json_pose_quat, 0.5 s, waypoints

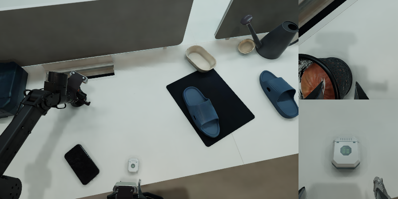R 184 -76 52, 80 -14 -58, -17 -99 1, 65. L 583 125 89, 51 -10 -86, -52 -83 -21, 34. Camera 209 -153 761, 41 -6 -91, -13 -99 0
{"right": {"position": [0.184, -0.076, 0.052], "rotation": [0.041, 0.887, -0.072, 0.454], "gripper": 0.065}, "left": {"position": [0.583, 0.125, 0.089], "rotation": [0.031, -0.918, 0.293, -0.267], "gripper": 0.034}}

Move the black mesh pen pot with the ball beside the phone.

{"right": {"rotation": [0.041, 0.887, -0.072, 0.455]}, "left": {"position": [0.584, 0.126, 0.089], "rotation": [0.032, -0.917, 0.295, -0.268], "gripper": 0.000}}
